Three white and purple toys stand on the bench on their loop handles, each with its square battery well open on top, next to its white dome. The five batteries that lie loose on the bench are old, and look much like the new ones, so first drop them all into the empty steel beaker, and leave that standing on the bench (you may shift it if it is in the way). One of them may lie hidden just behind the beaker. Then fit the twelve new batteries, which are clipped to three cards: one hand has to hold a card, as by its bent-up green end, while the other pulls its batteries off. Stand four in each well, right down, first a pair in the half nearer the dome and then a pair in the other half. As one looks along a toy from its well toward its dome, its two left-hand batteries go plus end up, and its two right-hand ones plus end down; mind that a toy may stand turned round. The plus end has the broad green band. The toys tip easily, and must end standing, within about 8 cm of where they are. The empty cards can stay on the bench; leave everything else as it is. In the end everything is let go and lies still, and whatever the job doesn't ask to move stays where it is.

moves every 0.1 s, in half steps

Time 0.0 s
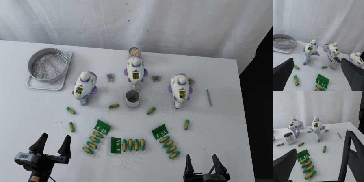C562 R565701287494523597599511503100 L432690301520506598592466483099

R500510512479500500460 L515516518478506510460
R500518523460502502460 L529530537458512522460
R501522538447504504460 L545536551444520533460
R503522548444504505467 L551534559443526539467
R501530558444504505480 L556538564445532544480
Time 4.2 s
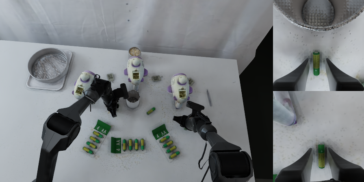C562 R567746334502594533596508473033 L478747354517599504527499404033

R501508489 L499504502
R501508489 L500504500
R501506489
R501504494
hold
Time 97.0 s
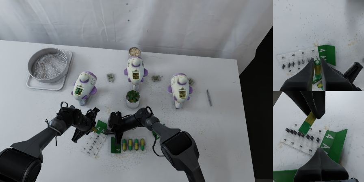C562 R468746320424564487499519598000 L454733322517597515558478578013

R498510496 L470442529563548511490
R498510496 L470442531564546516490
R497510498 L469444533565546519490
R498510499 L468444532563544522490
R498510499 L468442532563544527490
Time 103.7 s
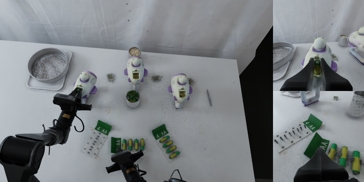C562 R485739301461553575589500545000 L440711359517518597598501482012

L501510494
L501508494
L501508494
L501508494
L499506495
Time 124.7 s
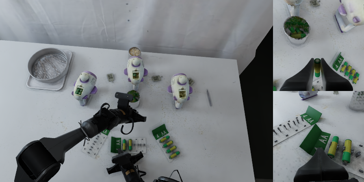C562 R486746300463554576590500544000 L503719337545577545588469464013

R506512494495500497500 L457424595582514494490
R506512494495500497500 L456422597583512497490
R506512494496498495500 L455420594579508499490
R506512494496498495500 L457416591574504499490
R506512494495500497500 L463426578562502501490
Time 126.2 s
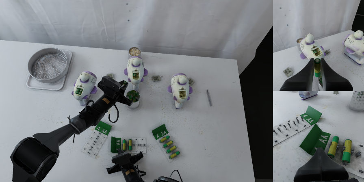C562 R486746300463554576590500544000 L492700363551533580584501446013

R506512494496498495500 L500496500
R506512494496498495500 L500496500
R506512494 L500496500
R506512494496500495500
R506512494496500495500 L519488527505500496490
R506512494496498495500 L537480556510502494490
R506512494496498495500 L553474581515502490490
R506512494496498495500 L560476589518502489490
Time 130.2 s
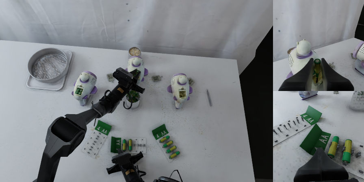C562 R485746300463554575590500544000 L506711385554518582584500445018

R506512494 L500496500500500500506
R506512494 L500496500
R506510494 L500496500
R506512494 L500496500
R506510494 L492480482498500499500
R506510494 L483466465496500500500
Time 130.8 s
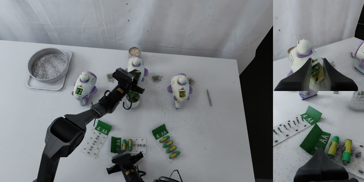C562 R485746300463554575590500544000 L505711383554519582584500445022

R506512494 L476478422471498502500
R506510494 L473498386450498503500
R506510494 L475526366431496504500
R506512494 L484544359420492503500
R506512494 L486554363416488505500
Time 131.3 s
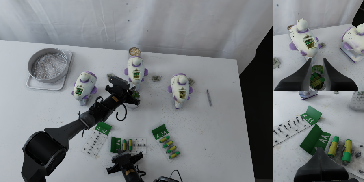C562 R485746300463554575590500544000 L499711361549551571586485451022

R506510494 L486556368415484507500
R506510494 L486558372416482510500
R506512494 L484560375417480512500
R506512494 L488556380420480519500
R506510494 L490550384423478523500
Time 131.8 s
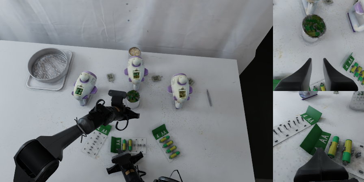C562 R485746300463554575590500544000 L495723336534587536593474476022

R506510494 L492552385424478528500
R506512494 L490564384426480533500
R506510494 L490574388430484538500
R506510494 L490576393435486541500
R506512494 L494574423451490534500
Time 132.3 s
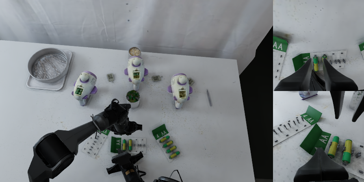C562 R485746300463554575590500544000 L492736315508600494600492497022

R506512494 L498572448466492524500
R506510494 L500560472481494512500
R506510494 L503550486493496505500
R506512494 L508528491
R506512494 L508516493
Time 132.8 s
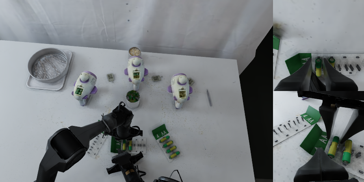C562 R485746300463554575590500544000 L491745311500599484600500499022

R506510494 L507510492
R506510494 L503508490
R507512495 L503508490
R506510494 L503508490
R506510494 L502506492
R505510496 L501504494
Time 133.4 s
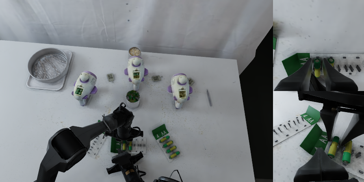C562 R485746300463554575590500544000 L492746310500599483600500500022

R506510494
R506512494
R506512494
R507510495
R507510495
R506510494 L499500502500500500478
R505510496 L499500502500500500478
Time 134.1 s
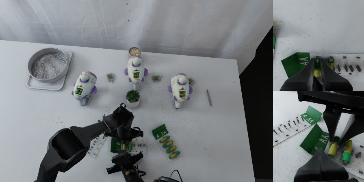C562 R485746300463554575590500544000 L492747310500599483600500500012

R505510496 L500500500500500500489
R506512494 L500500500500500500489
R507512495 L500500500500500500489
R507510495 L500478500
R507510495 L500458500
R505510496 L500430521514504487490
R505510496 L499404541530508476490
R505510496 L499398566549512466490
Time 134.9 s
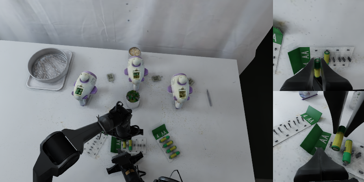C562 R485746300463554575590500544000 L492737312507599491600493498012

R507512495 L498410584561516461490
R507512495 L496422595569520464490
R507510495 L496426599572522467490
R505510496 L496428599575524474490
R505510496 L496428599577524477490
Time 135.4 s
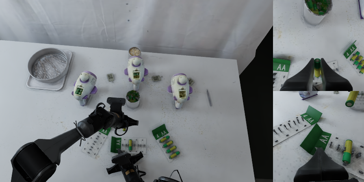C562 R485746300463554575590500544000 L492724329532589531594474478012

R506510494 L496426599580522481490
R507512495 L497424602581522484490
R507512495 L496418604582520489490
R505510496 L495414605585518493490
R505510496 L495412605580512493490
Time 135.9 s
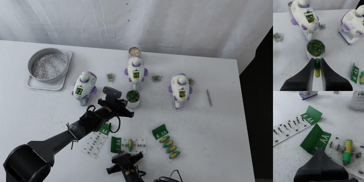C562 R485746300463554575590500544000 L492712348547559565587483453012

R507510495 L496414604576508495490
R507510495 L496426588563506499490
R507510495 L495434573551502499490
R505510496 L497446549533502498490
R505510496 L499458530522502499490
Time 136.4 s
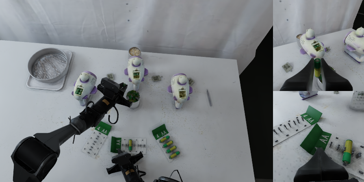C562 R485746300463554575590500544000 L491703362550535579585498448012

R505510496 L502468517513502501490
R507510495 L502474513510500499490
R507510495 L500476512509500500490
R507512495 L501476510509500500490
R505510496 L501480510507500500490
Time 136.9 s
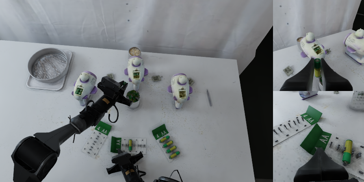C562 R485746300463554575590500544000 L492701363550533580584501446012

R505510496 L499486506
R506510497 L498492503
R507512495 L499496502
R507512495
R507510495
R505510496
R505510496
R506510497 L518492529506500494490
R507512495 L537482556512502491490
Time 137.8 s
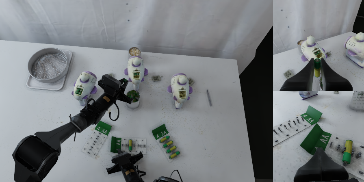C562 R485746300463554575590500544000 L493699367551529581585501447012

R507512495 L551480575517502487490
R507510495 L556482580520502486490
R506510497 L541506561512502491490
R505510496 L528528539506502494490
R505510496 L516534516
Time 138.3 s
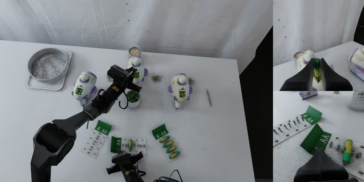C562 R485746300463554575590500544000 L502699380553518583584500446012

R507510495 L509530505
R507510495 L504516500
R507510495 L505506499
R505510496 L504502498
R505510496 L504504498
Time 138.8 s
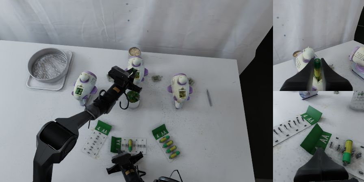C562 R485746300463554575590500544000 L502702381553518583584500446012

R506510497 L504504498
R507512495 L504504498
R507510495 L504504498
R507510495 L503504499
R506510497
R506510497
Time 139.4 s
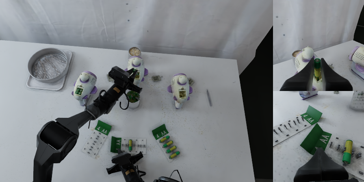C562 R485746300463554575590500544000 L502702381553518583584500446012

R506510497
R506510497
R507510495
R506510497 L501506498
R506510497 L501514498
R506510497 L500520496499502502490
R507510495 L500526493
R506510497 L498530492
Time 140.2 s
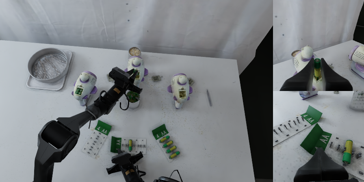C562 R485746300463554575590500544000 L503704381554517583584500445012

R506510497 L497534494
R506510497 L498544499
R507510495 L500552504
R507512495 L498540503
R506510497 L497530501
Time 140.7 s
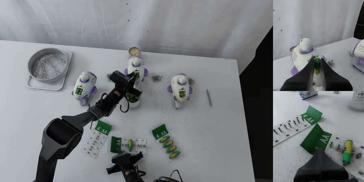C562 R485746300463554575590500544000 L503711381554518582584500445012

R506510497 L496512500
R506510497
R507510495
R507512495 L496502500
R507510495 L497502498
R506510497
R506510497
R506510497
R506510497
R506510497
R507510495
R507510495 L500500500502500501514
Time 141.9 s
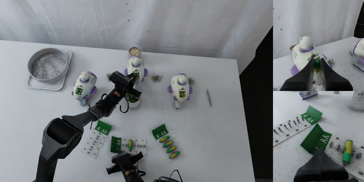C562 R485746300463554575590500544000 L503712381554518582584500445014

R506510497 L500500500502500501511
R506510497 L500500500500500500507
R507510495
R507512495
R506510497
R506510497 L491484479497500501500
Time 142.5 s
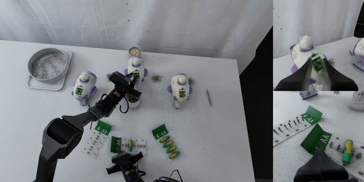C562 R485746300463554575590500544000 L502712380554519582584500445023

R506510497 L483468458493500500500
R507510495 L484484415468500503500
R507510495 L490508384444500505500
R507510495 L498540370424498507500
R506510497 L503558366415496507500
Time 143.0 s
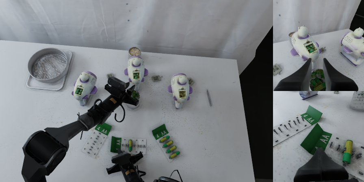C562 R485746300463554575590500544000 L499709362552541575584488448023

R506510497 L502564372413490510500
R506510497 L499566377412486512500
R506510497 L501564381416486519500
R506510497 L505556386417486520500
R507510495 L506552388420484523500
